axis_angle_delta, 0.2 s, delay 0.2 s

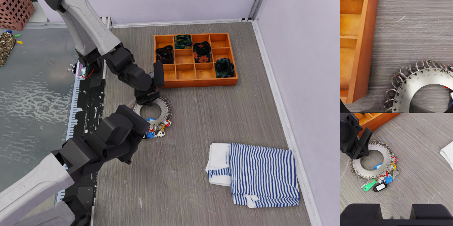R 192 -126 137, 43 46 -78, 73 -68 0, 11. L 240 126 15, 56 2 -83, 0 -100 -2, 59. Camera 291 -361 832, 3 45 -89, 100 -7 0

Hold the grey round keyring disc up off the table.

right position: 0.0 0.0 0.0; rotation: -0.55 0.56 -0.62 0.1; gripper: 1.2
left position: 1.1 -0.2 0.2; rotation: -0.74 0.67 0.06 0.6; gripper: 5.8
